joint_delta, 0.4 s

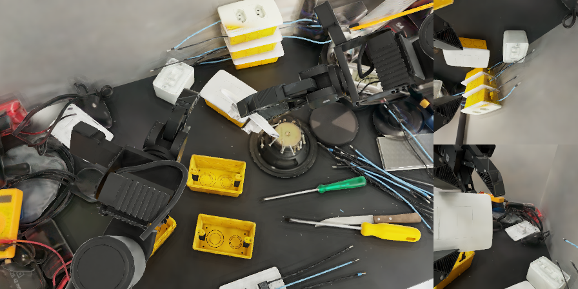R joints -41 -40 36 -72 -99 67 16, 486 -74 183, 13 91 -40, 20 -42 -89, 81. L joints -18 30 -40 -111 114 -3 42, 526 19 185, 70 -49 -52, 34 -41 85, 67. Camera 164 91 865, 38 -13 -92, -33 -94 0

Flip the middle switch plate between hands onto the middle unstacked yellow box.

R490468537370613482500488 L420475483546436519656507
